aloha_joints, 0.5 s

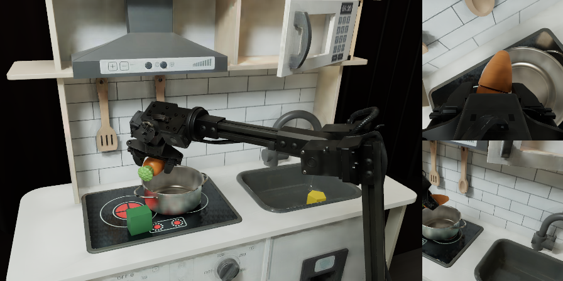R joints 34 13 -10 -33 62 77, 390 168 96, 61 -16 -78, -48 -85 -21, 42. Camera -196 334 391, 83 -40 -38, -42 -91 3
[0.591, 0.221, -0.167, -0.581, 1.088, 1.335, 0.83]

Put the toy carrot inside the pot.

[0.560, 0.163, -0.102, -0.599, 1.058, 1.362, 0.48]
